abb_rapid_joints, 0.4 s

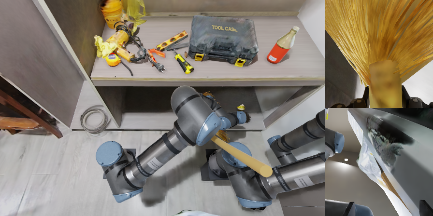R joints -164 -139 -132 -107 78 -17, -170 -362 -294, -46 84 29, -87 -35 -34, 88. L joints -148 -147 -84 -66 125 0, 335 -217 -475, 30 61 -74, -83 -22 -51, 45. Camera -193 35 622, 50 1 -87, 1 -100 -1
T_ROB_R: MoveAbsJ [-163.8,-138.6,-132.3,-106.7,78.4,-17.5], vmax, fine, tool0;
T_ROB_R: g_MoveTo 87.6;
T_ROB_L: MoveAbsJ [-148.3,-146.6,-83.8,-65.5,125.0,-0.1], vmax, fine, tool0;
T_ROB_L: g_MoveTo 44.9;

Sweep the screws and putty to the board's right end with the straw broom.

T_ROB_L: MoveAbsJ [-149.1,-149.8,-78.9,-67.8,124.7,-1.0], vmax, fine, tool0;
T_ROB_L: g_MoveTo 5.1;
